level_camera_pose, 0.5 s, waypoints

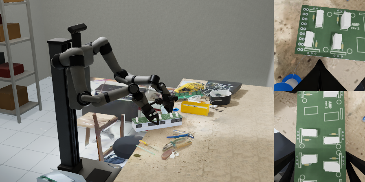R 109 794 1651, 50 85 16, 31 0 -95, 88. L 220 799 1747, 21 83 -51, -92 0 -39, 0. Camera 833, 0 34 94, 100 0 0
R527698663550585516531500405088 L555700687521583449408500461000

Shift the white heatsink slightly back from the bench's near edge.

R527699662549586516531500405060 L556700685522583449409499460000
